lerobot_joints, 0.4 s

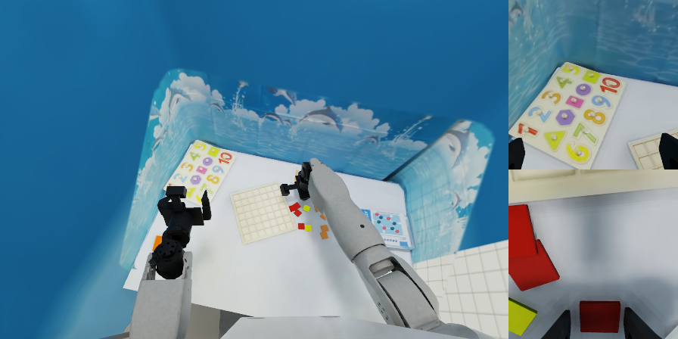R joints -16 -8 21 61 76 -5 75, 552 -148 13, -2 -1 -100, 99 17 -2, 35. L joints -32 4 3 -125 4 27 1, 438 249 294, 92 0 -39, 0 -100 -1, 89. Torso joints -112. Base. Head 0 60. Camera 162 59 913, 50 0 -87, -2 -100 -1
{"right_j1.pos": -15.8, "right_j2.pos": -7.6, "right_j3.pos": 21.3, "right_j4.pos": 61.5, "right_j5.pos": 76.2, "right_j6.pos": -5.4, "right_j7.pos": 75.0, "right_grip.pos": 39, "left_j1.pos": -31.7, "left_j2.pos": 3.7, "left_j3.pos": 2.9, "left_j4.pos": -125.1, "left_j5.pos": 3.9, "left_j6.pos": 26.7, "left_j7.pos": 0.6, "left_grip.pos": 99, "t1.pos": -111.5, "forward.pos": 0.0, "left.pos": 0.0, "turn_left.pos": 0.0, "pan.pos": 0.0, "tilt.pos": 59.7}

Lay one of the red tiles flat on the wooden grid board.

{"right_j1.pos": -15.9, "right_j2.pos": -7.6, "right_j3.pos": 21.3, "right_j4.pos": 61.6, "right_j5.pos": 76.2, "right_j6.pos": -5.4, "right_j7.pos": 74.9, "right_grip.pos": 23, "left_j1.pos": -31.7, "left_j2.pos": 3.7, "left_j3.pos": 2.9, "left_j4.pos": -125.1, "left_j5.pos": 3.9, "left_j6.pos": 26.7, "left_j7.pos": 0.6, "left_grip.pos": 99, "t1.pos": -111.5, "forward.pos": 0.0, "left.pos": 0.0, "turn_left.pos": 0.0, "pan.pos": 0.0, "tilt.pos": 59.6}
